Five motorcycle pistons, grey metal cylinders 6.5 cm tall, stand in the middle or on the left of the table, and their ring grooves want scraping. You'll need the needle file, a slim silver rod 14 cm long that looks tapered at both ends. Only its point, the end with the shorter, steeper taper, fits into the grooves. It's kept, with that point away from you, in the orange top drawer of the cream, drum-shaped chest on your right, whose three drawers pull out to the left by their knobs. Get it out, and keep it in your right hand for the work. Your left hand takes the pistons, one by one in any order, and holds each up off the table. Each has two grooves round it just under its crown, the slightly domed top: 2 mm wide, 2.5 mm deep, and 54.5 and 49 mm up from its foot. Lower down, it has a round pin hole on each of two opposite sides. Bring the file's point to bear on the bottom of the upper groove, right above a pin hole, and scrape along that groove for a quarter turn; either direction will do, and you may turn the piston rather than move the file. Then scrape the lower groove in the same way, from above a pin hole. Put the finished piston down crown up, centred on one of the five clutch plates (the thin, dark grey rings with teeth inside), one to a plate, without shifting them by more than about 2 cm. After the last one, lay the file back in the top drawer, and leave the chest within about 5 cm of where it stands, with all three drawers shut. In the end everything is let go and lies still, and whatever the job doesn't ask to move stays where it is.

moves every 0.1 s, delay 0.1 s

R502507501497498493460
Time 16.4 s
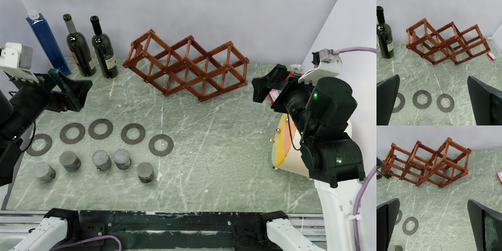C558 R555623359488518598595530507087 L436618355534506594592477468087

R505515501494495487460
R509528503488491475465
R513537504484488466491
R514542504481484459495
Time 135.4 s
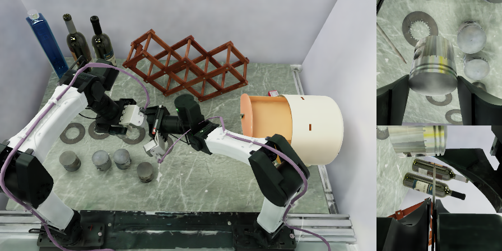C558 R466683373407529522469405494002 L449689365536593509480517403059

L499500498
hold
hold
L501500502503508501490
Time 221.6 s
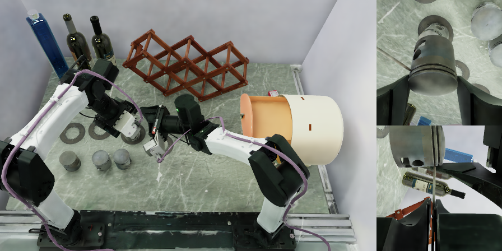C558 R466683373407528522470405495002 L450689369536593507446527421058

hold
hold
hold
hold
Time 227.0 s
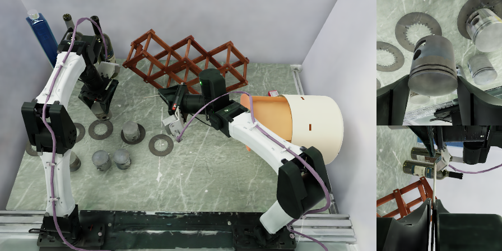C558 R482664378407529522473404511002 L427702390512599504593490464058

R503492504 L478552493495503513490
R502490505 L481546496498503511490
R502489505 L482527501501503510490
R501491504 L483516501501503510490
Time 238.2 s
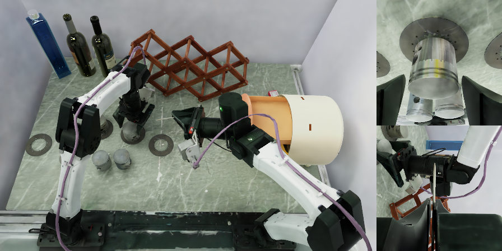C558 R493662356406528522476405520002 L453722382499600497592500461072

L501494503
L501495501
L501496501
L501496501
L500496501
L500496501
L500496500
L501496500
L500497500
L500496500
L500497500
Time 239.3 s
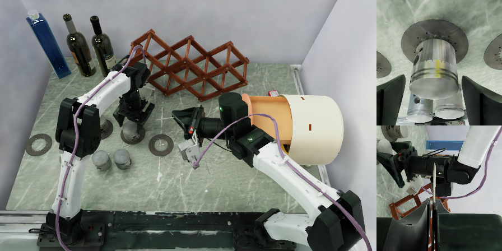C558 R493662356406528522476405520002 L453722383499600499592500461072

L500498500
hold
hold
hold
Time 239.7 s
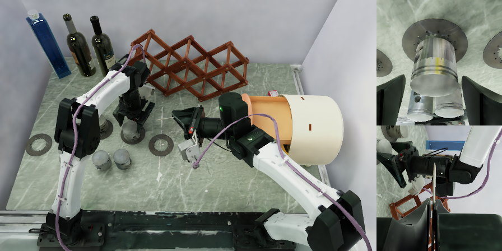C558 R493662356406528522476405520002 L453721383500600500592500461072

hold
L500501499499500500460
L500501499499500500460
L500501499499500500460
L499501499499501500460
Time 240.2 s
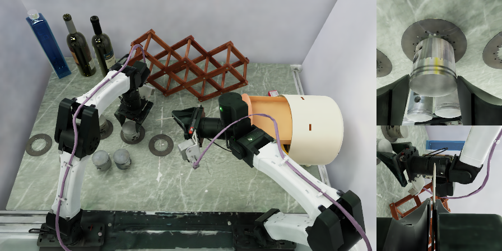C558 R493662356406528522476405520002 L453721383500600500592500461059

L499501499499501500460
L499501499499500500460
L500494499
L500487499
L501485504
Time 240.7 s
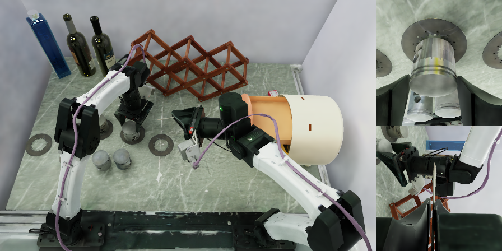C558 R493662356406528522476405520002 L453720384500600500592500461059

L502485507
L500492504
L499501499496501501490
L497508493494501502490
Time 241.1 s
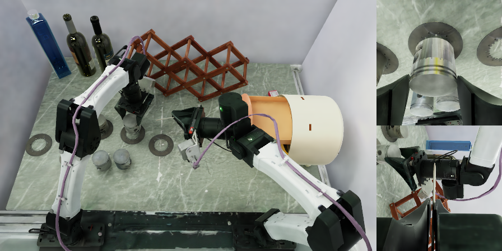C558 R493662356406528522476405520002 L455714387502600505592500462059

L497509493494501502490
L498508495496501502490
L498507497496501501490
L499506497497501501490
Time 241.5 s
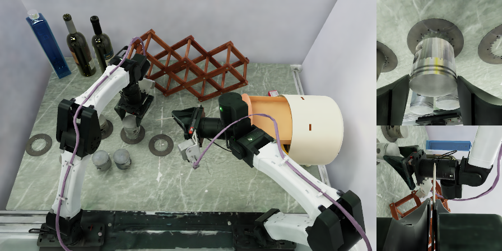C558 R493662356406528522476405520002 L454715386500600502592500461059

L499504498
hold
hold
hold
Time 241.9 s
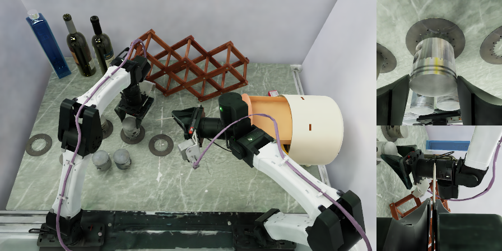C558 R493662356406528522476405520002 L454717385499600499592500461059

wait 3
L500503500
L500507500
L500510500
L500512500
L500513499
L500513500
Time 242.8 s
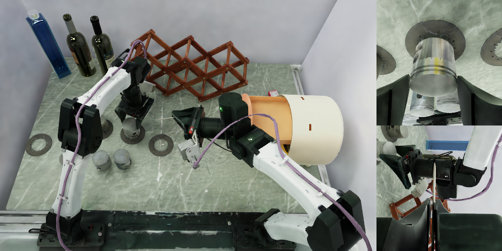C558 R493662356406528522476405520002 L454718385499600499592500460059

L500511500
L500508500
L500506500501499500514
L500505499500499500514
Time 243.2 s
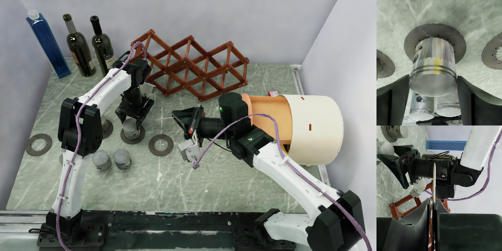C558 R493662356406528522476405520002 L454720386500600500592500460059

L500504499500499500513
L500504498
L499504498
L500503498
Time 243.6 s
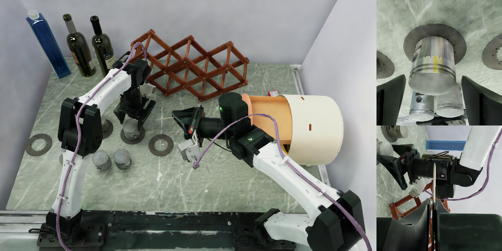C558 R493662356406528522476405520002 L454721385499600499592500460071

hold
L501498504
L501498503
L501498502
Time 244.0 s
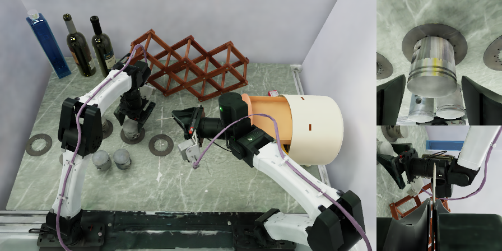C558 R493662356406528522476405520002 L454722385499600498592500460071

L500497501
L500497500
L500498500
L500498500
L500498500
L500498500
hold
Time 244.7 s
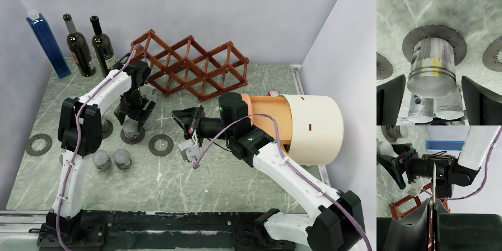C558 R493662356406528522476405520002 L454722385499600499592500461071

hold
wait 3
L500487500
L500473500
L500463498500504500500
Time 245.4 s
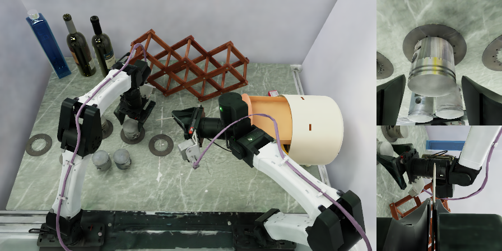C558 R493662356406528522476405520002 L454720385500600500592500461071

L499461495500508500500
L497475485497518501500
L495485478497527502500
L495492473497540502500
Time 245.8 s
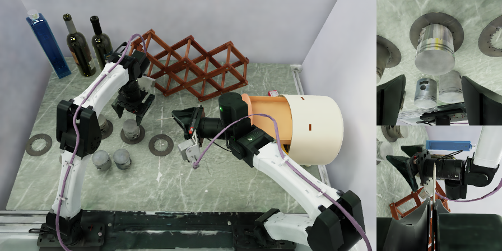C558 R493662356406528522476405520002 L453711385500600502590500456071

L497498469498550501500
L499500472500557500500
L499501476501561499500
L499502479502563499500
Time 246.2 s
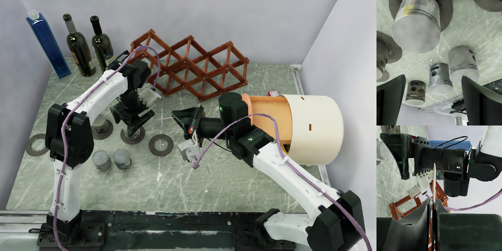C558 R493662356406528522476405520002 L451709373499600497563499423071

L499503480502564499500
L500504480502564499500
L500504481501564499500
L501504481501564499500
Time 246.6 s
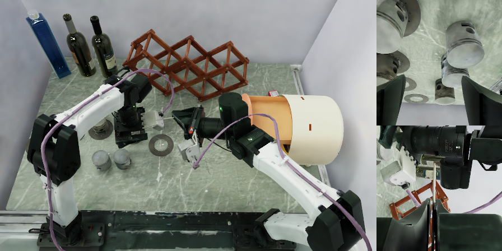C558 R493662356406528522476405520002 L449708363499600498511498401071

L501504480501565500500
L501505479500562500500
L502504480500560500500
L503505486500549500500
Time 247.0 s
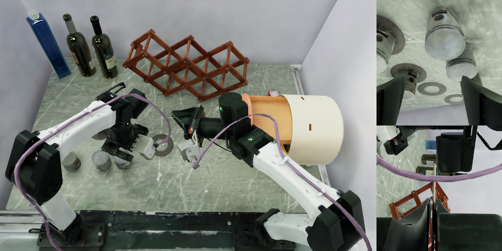C558 R493662356406528522476405520002 L448708354500600500456500410071

L504506490499540501500
L505506495498527501500
L505507498498517502500
L504507499498510502500
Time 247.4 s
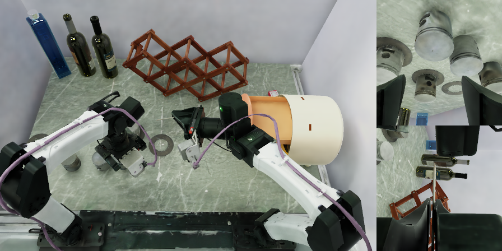C558 R493662356406528522476405520002 L448707351501600501428501430071

L503507499498507502500
L502506498497505502500
L501506498497504502500
L501506498497503501500
